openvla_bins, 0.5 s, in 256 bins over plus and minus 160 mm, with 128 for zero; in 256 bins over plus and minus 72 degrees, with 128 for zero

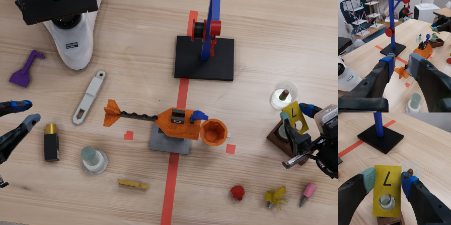R 233 -1 834, -47 -64 61, 86 -49 16, 33. L -210 -1 674, 84 -48 26, 54 81 -24, 17. Camera 910, 0 -32 -95

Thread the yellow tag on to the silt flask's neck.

127 131 132 129 127 128 0 128 128 128 127 128 128 50
